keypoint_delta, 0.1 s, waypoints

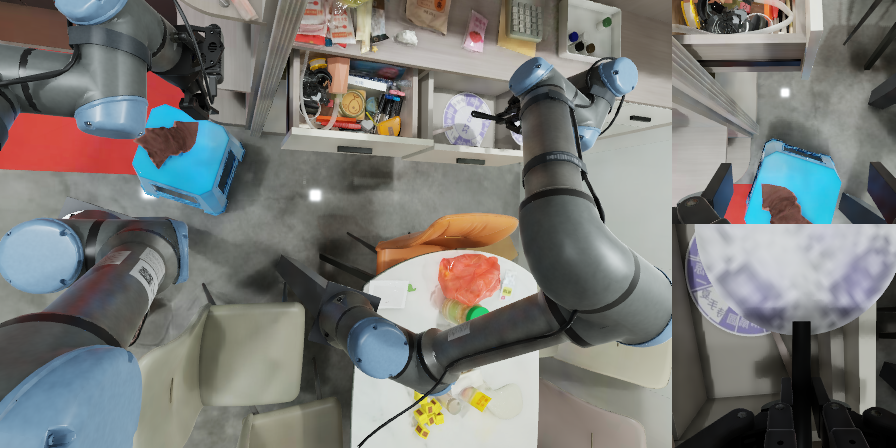R 751 780 281, 0 100 0, -8 0 -100, 15. L -31 738 259, 42 91 0, -1 0 -100, 88. Camera 848, 30 95 -3, 95 -30 0

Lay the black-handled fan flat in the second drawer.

R509566551499500483501500513 L500500500499499500500500500
